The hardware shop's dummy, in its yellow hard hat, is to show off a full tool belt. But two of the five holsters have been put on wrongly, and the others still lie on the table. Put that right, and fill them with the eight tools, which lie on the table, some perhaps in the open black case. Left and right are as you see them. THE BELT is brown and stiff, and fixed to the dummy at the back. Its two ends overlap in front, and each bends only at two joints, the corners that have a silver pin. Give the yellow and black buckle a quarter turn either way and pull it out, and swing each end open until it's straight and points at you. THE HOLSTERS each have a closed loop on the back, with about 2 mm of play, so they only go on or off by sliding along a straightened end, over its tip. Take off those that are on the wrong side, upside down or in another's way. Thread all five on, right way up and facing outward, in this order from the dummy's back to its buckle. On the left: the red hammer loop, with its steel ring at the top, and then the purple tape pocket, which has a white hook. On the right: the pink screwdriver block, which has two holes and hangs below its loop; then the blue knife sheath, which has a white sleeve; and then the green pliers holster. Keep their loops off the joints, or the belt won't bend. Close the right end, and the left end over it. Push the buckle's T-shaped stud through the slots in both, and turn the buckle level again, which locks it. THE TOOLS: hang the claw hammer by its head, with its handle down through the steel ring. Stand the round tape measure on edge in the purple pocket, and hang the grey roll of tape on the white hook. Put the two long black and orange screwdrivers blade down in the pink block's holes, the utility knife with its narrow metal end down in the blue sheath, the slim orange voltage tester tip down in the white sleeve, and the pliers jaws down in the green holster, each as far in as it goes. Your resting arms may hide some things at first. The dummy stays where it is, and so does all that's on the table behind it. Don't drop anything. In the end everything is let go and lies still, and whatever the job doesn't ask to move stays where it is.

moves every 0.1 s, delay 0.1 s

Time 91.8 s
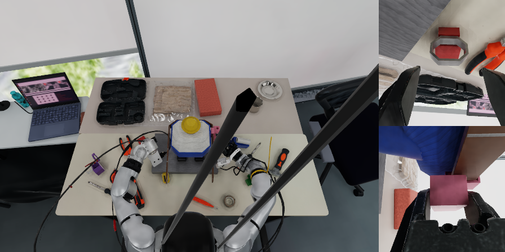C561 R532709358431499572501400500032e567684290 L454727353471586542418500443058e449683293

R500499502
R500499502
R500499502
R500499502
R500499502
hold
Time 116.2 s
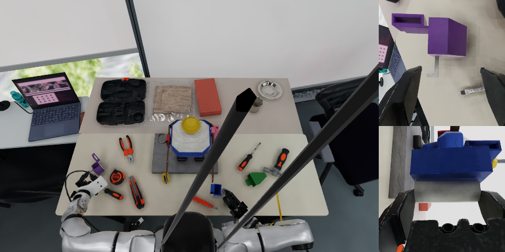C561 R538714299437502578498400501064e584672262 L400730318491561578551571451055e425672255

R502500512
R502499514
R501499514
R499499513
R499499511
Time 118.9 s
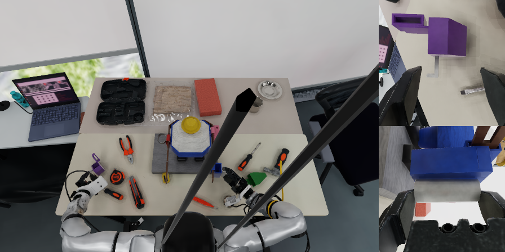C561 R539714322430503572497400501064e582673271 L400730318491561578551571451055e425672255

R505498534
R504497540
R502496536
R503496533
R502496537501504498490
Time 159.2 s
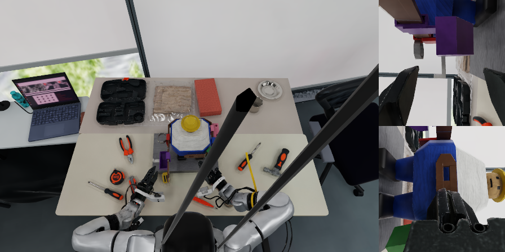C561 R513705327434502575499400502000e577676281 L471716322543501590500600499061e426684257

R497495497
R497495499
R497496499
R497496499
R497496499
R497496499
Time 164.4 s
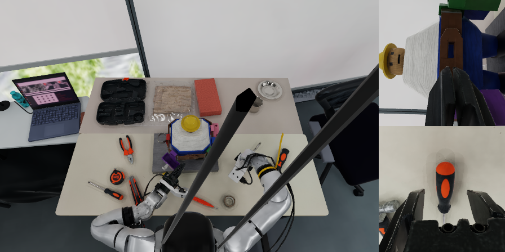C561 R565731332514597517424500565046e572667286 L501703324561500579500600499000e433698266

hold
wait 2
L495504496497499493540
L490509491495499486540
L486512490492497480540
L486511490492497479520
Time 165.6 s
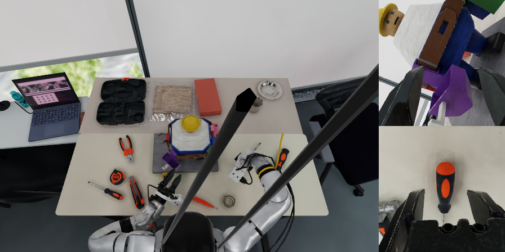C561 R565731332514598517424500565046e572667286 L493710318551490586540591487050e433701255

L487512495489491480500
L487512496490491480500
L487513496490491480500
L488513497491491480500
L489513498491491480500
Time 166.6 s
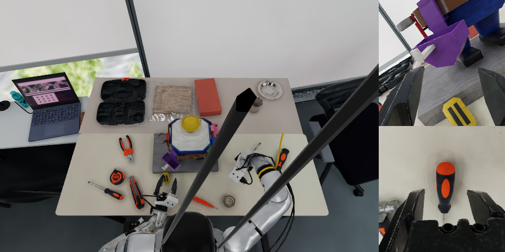C561 R565731332514598517424500565046e572667286 L484719316519492598586549487050e439709245

L493513501488489483500
L493514501487488484500
L494515501486487485500
L496514500486488485500
L496514499485488486500
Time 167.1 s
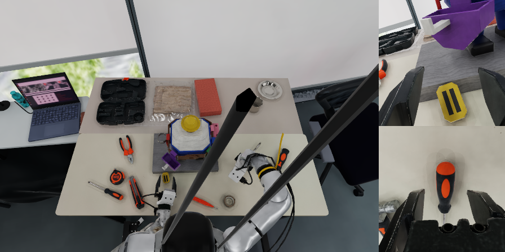C561 R565731332514598517424500565046e572667286 L481723317500505600597525499050e445713242

L498511498489493491500
L499510498489493490500
L498511498487492488500
L499512498485490485500
L498513497484490485500
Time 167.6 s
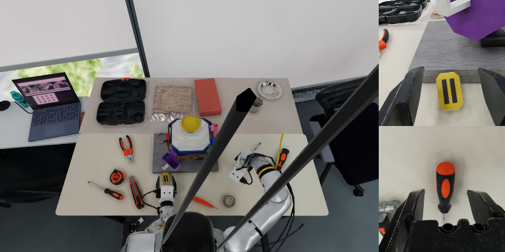C561 R565731332514598517424500565046e572667286 L479727318487521597599509511050e451716241

L500509497489494490500
L502506497494498495500
L504504497497500498500
L505503497
L505503496
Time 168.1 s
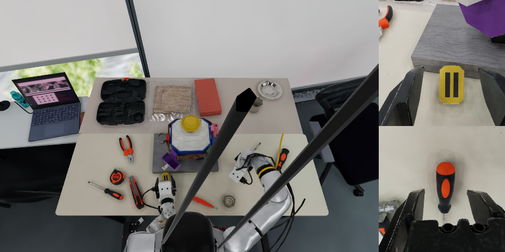C561 R565731332514598517424500565046e572667286 L477729318482532593598501519050e455718242

L504503496
L504502497
L503501498
L502501499
hold
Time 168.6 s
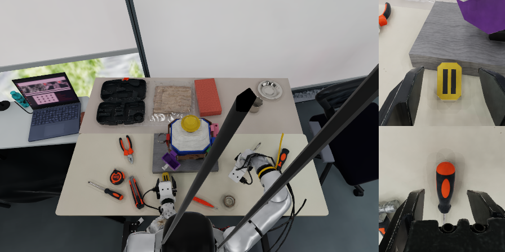C561 R565731332514598517424500565046e572667286 L478729317483533593598500518050e455718242

hold
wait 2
L499512505
L498521510500498500500
L497521510
L496515510
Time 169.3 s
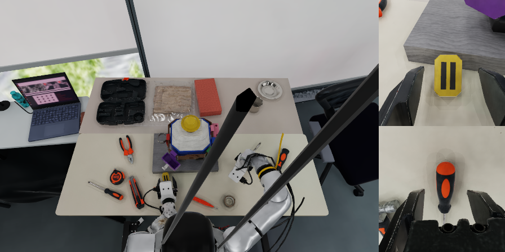C561 R565731332514598517424500565046e572667286 L479734319482535592598499519050e456718242

L496512509
L497508507
L497503504
L498498502
L499497502
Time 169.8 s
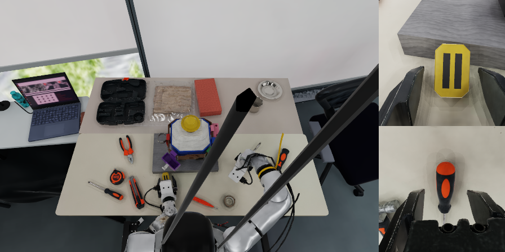C561 R565731332514598517424500565046e572667286 L478739321481536592598499520050e457719243

L499497502
L499497502501499501460
L499498502501499501460
L499499501500499501464
L499500500500500501471
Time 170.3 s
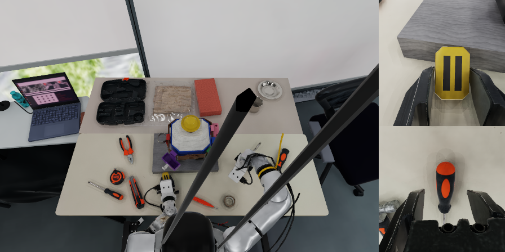C561 R565731332514598517424500565046e572667286 L478739321481535592598499520030e457719243

L499499500500500500471
L500499500500500500471
L500487498
L500476496
L501480496
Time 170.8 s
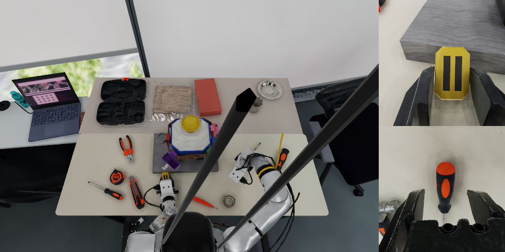C561 R565731332514598517424500565046e572667286 L477736321480534592598500521030e457719243

L501491498
hold
hold
hold
hold
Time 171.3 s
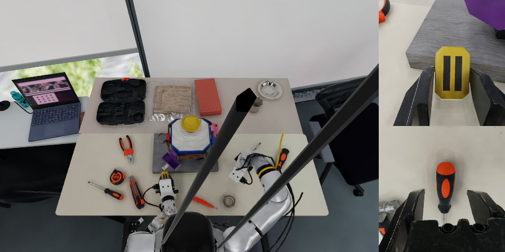C561 R565731332514598517424500565046e572667286 L477732320480534592598500521030e456718243

L490482490504505502490
L479462482508511505490
L478447487515510504490
L484441499521506499490
L492443510524502499490
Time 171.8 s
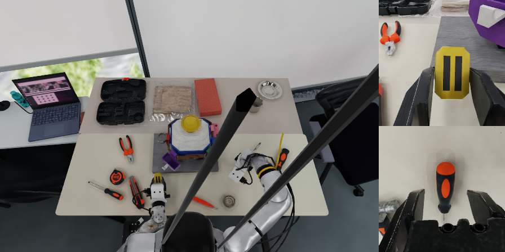C561 R565731332514598517424500565046e572667286 L471721316488524596599504512030e446713238

L496447514524500503490
L510459510521502509490
L519471503518503513490
L531486498517503513490
L537495496517502511490
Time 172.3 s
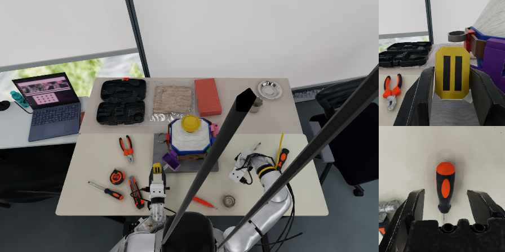C561 R565731332514598517424500565046e572667286 L474702320492492599599509509030e445713243

L533500495514502508490
L534502497513503504490
L536504501512503500490
L539504503513503497490
L529505501509502498490
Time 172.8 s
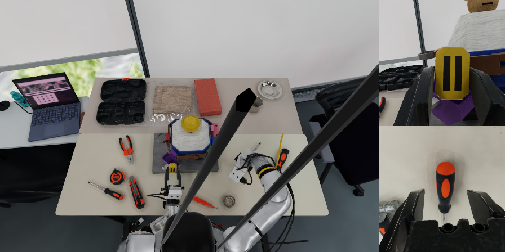C561 R565731332514598517424500565046e572667286 L490701320496470595599513508030e453718250

L524505502507502498490
L522504503505502497490
L521503504505502496490
L517503503504502497490
L514502502504502498490
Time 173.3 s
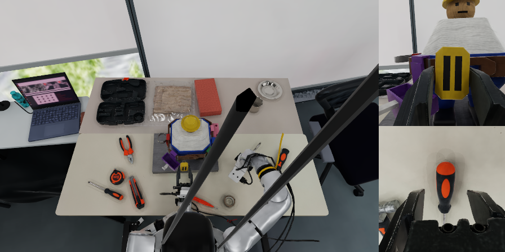C561 R565731332514598517424500565046e572667286 L500702322496462592600506507030e462720256

L512501502503502498490
L511501501503501498490
L510501501503501498490
L510501501503501498490
L510500501502502498490
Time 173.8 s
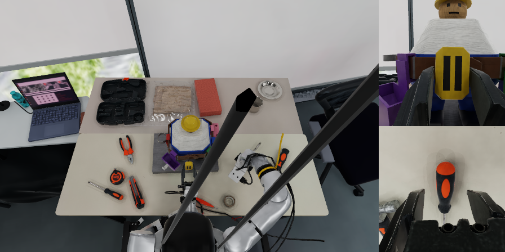C561 R565731332514598517424500565046e572667286 L504703323496458591600502506030e466720259

L508500501
L505499500
L503499499
L503499499
L503499499
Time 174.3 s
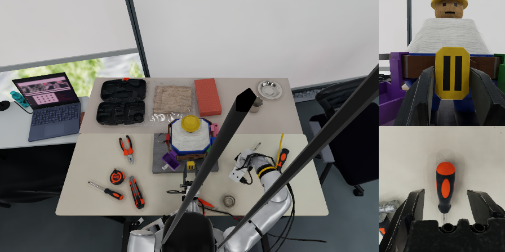C561 R565731332514598517424500565046e572667286 L506703324496457590600501505030e467720260

L503499499
L502499500
hold
hold
hold
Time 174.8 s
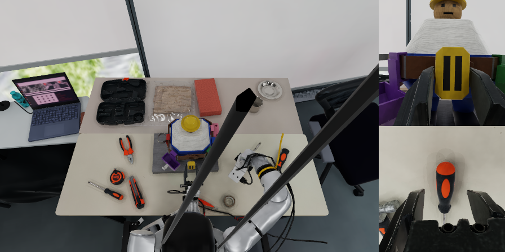C561 R565731332514598517424500565046e572667286 L506703324497457590600501504030e468720260

hold
hold
L501500501
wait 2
L500501503
L499501505
L499501508
L498501509
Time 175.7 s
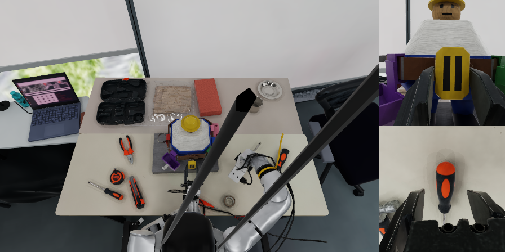C561 R565731332514598517424500565046e572667286 L507703325497456590600501504030e468720261

L499501510
L499502509
L499502507
L499502504
L498501502
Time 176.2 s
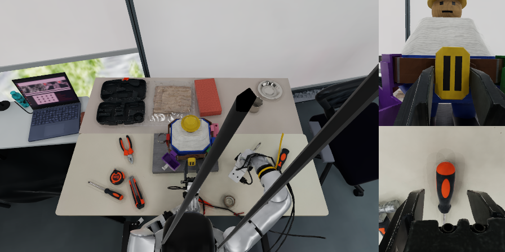C561 R565731332514598517424500565046e572667286 L507703328497456590600501504030e469720263

L499500501
L499500501
hold
hold
hold
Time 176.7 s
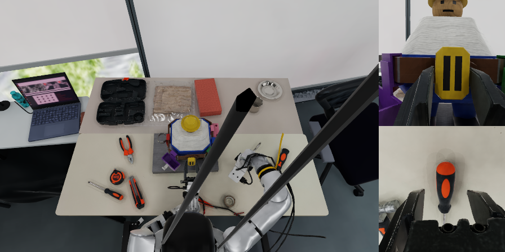C561 R565731332514598517424500565046e572667286 L506703328496456590600501504030e469720263

hold
L500501503500500501490
L500501506501500502490
L501502508502500503490
L501502505501500510490
L500501502500500517490
L501500502499500523490
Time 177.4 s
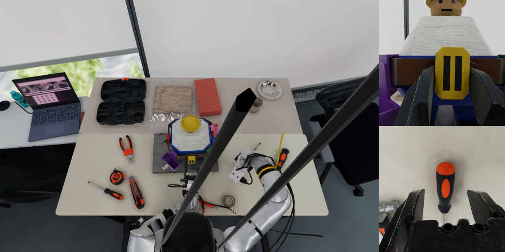C561 R565731332514598517424500565046e572667286 L506703329500455589600506504030e468719264

L501500502499499524490
L500501503499499524490
L500501503499499525490
L500501502499499525490
L499501503500498525490
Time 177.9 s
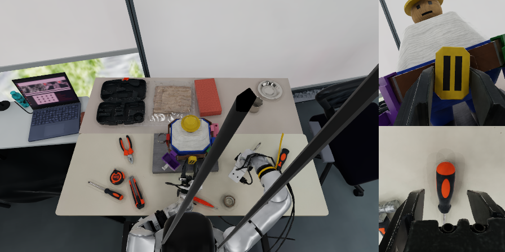C561 R565731332514598517424500565046e572667286 L507703329515459590592540502030e461718264

L499501503500498525490
L499501503500498525490
L499501503499498525490
L498501503499498525490
L498500503500498524490
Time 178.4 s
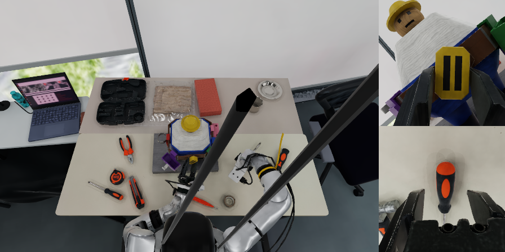C561 R565731332514598517424500565046e572667286 L508703329528468591573569502030e455716265

L498500503500498524490
L498500503500498525490
L497500502500498525490
L496500502500498524490e493492510
L496501502500498524490e494491511
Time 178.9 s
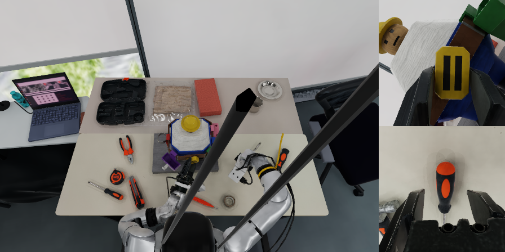C561 R565731332514598517424500565046e572667286 L508704329538482591544590500030e451712270

L496501502501498524490
L496500502501498524490
L495500502501497524490
L495500502500497523490
L494500502501497515490
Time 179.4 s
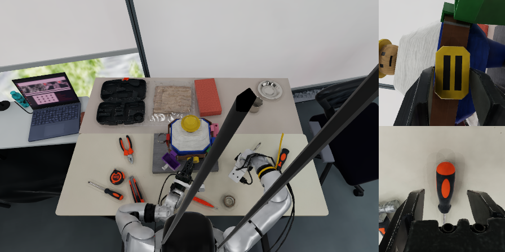C561 R565731332514598517424500565046e572667286 L509704329543498590509600498030e449707277

L495499501501498507490
L495499502
L496499503
L496499503
L496499503
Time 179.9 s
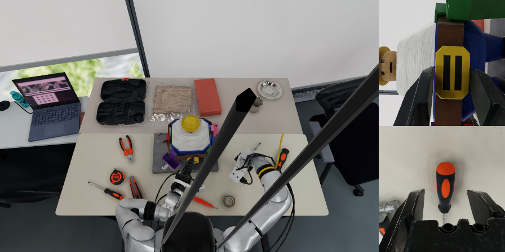C561 R565731332514598517424500565046e572667286 L509704329542502591500600498030e449704280

L496499503
L497499502
L498499502
L498499501
L498499501
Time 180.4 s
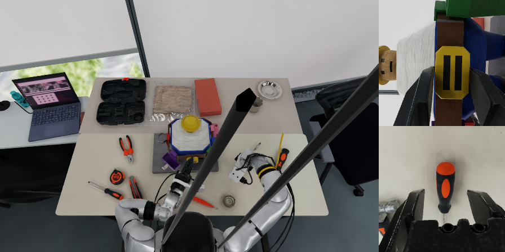C561 R565731332514598517424500565046e572667286 L508704329542502591499600498030e449704280

L498499501
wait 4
R506508507
R512517515
R514523515
R514522510
R510514505
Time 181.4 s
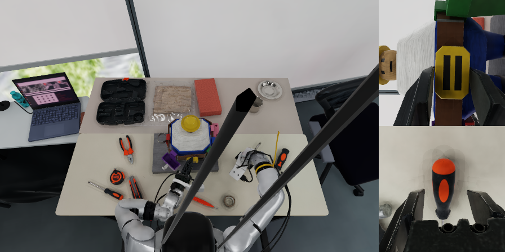C561 R567737336513598516424500565046e569671290 L508704329542502591499600499030e449704280

R507511503
R505510502
R504508501
R503503501
R503501500
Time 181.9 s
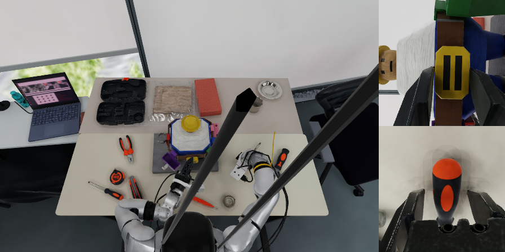C561 R569741338513598517424499565046e567675291 L508704329542502591499600499030e449704280

R502502499
R502501499500500499460
R502502499500500499460
R501501499499500499469
R501501500500500499476
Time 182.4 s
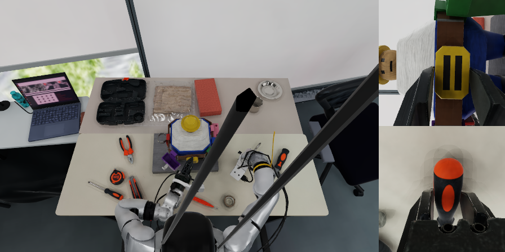C561 R569742337514598517424500565026e567675291 L508704329542502591499600499030e449704280

R502501499500500499476
R501500500500500499476
R501488499
R501476499
R498479500
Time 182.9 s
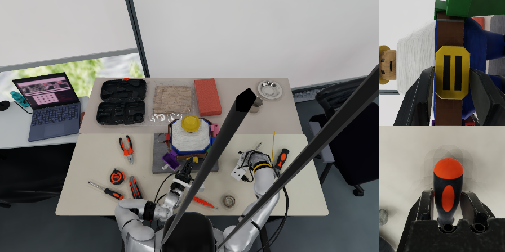C561 R570740337516597517424501565026e567674291 L508704329542502591499600499030e449704280

R495490501
R495497501
R495497502
R495496502
R495496502
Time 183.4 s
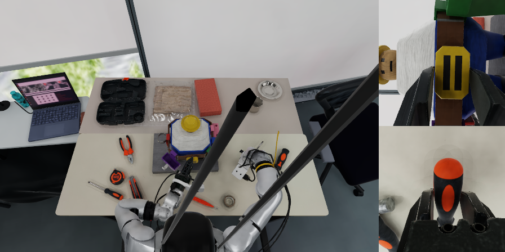C561 R571737337516597516424502565026e568672290 L508704329542502591499600499030e449704280

R496497502
R499498502
hold
hold
hold
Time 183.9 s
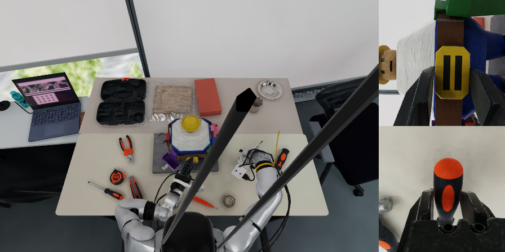C561 R570736337515597516424501565026e568672290 L508704329542502591499600499030e449704280

hold
R497491502500506506490 L500500500500500500520
R495483503501512512490 L500500500500500500520
R494480504501515515490 L490501491500502500516
R495481504501514515490 L487504478498506500500
R494484504501511513490 L482502475498506499500
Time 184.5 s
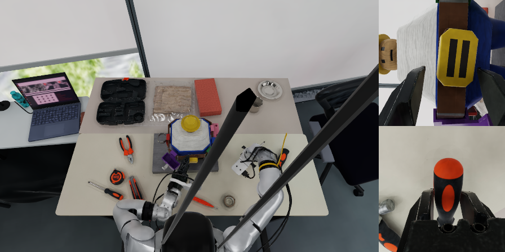C561 R568731339505599516433491574026e569671290 L502704330537501593499600499048e446703278

R494481504501512514490 L487506473492510495493
R493479505501514516490 L488513471487514494493
R492476507502516518490 L485519471481515494495
R491475507502516518490 L486518471480515493500
R494483504501511512490 L495511478485512493500e483470476
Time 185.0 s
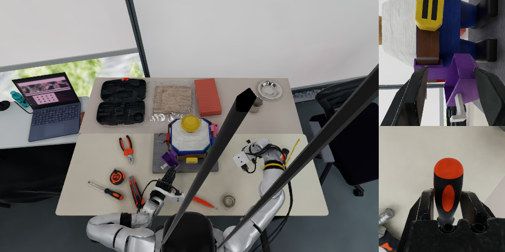C561 R565722341487597518453478585026e569670289 L489711320545515588498599484042e431693264

R493483505502510512490 L493511480484508494500e489469481
R492481506503510513490 L485511481484506498500
R492483506502509513490 L481513484485504500500
R491481506503510513490 L481512483483503500500
R491479507503511515490 L475514484481500502500
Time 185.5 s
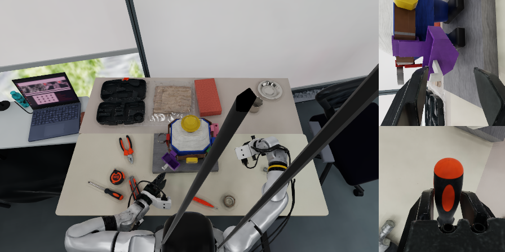C561 R563714343473593524472468591026e571669287 L480715314551532580496594465041e426674256

R490483505502509512490 L477512486483499502500
R489482507503510514490 L477512487483498502500
R489478508503512515490 L471513488481497505500
R491483507503510512490 L476511490484498504500
R490482507503511512490 L477510490484498504500
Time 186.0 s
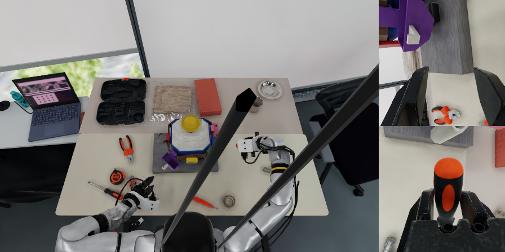C561 R560706346461586533494462592026e573667284 L467718310545553572488584446041e429658254

R490479508504513514490 L472511490481498506500
R487475509505516516490 L464511490478497509500
R486475510505517517490 L465511491477498508500
R485476510504517516490 L466511492477498508500
R485476511504517516490 L465510493478498508500
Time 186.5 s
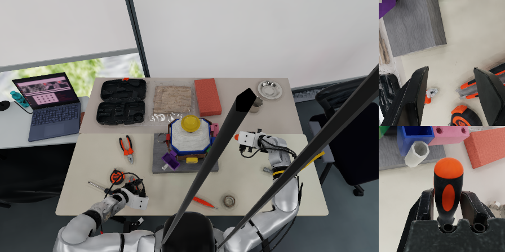C561 R556696350454574548523457587026e575664280 L454722307536575555479564426041e432652253

R486475511505517516490 L465509494478499508500
R487475511505517516490 L464509494478499508500
R486475512506516517490 L462509495478499509500
R485474513506516517490e500503501 L459509495479499509500
R485474514506514517490e499504504 L457509496481501510500
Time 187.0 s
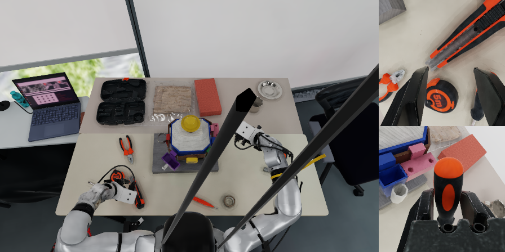C561 R550686355453559566555461574026e576662278 L440727304524593528472534410041e429658254

R485474515506513517490 L454508497482502511500
R487479511505509513490 L462506496487502510500
R488483510504508512490 L461505495489503510500
R488484510504508513490 L459507493488504511500
R487483510504507513490 L459508495489505511500
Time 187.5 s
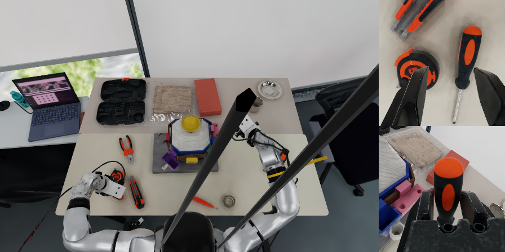C561 R546677360456545578574470560026e575662280 L424730305513599507465511407041e426671259

R487482512503509515490 L470506491492503508500
R485481514503511517490 L483504488494501505500
R485479515503513519490 L494502491496501501500
R487479513503513519490 L498501494
R492486509501510513490 L499501495
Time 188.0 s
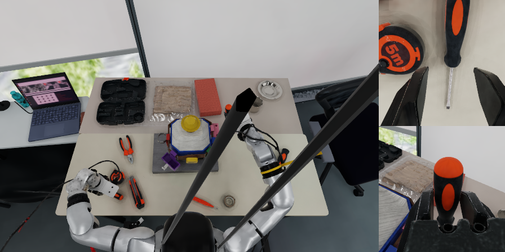C561 R539670366461531586588487545026e572663285 L416732304504600500462502408041e426677264

R493488507501508511490 L499501495
R494490507501508510490 L499501497
R492488506502507510490 L500500498
R493489505502506509490 Le500495500
R495491504501504506490
